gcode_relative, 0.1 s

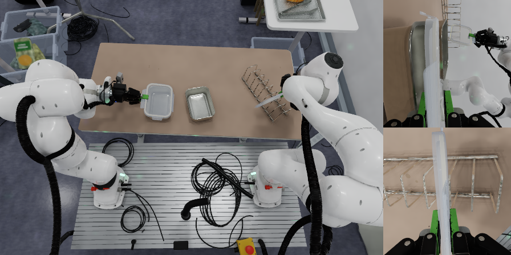R 356 -461 162, 21 9 -97, -88 -42 -23, 14. L 379 221 81, -2 -98 -19, 0 -19 98, 22. Camera -206 -5 1080, 39 -1 -92, -1 -100 1

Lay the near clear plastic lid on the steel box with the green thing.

T1 G91 G1 X0.6 Y-0.3 Z1.8 A-0.1 B0.1 C-0.1 S0.3
T2 G91 G1 X0.7 Y3.4 Z-0.2 A0.3 B0.1 C0.0 S24.9
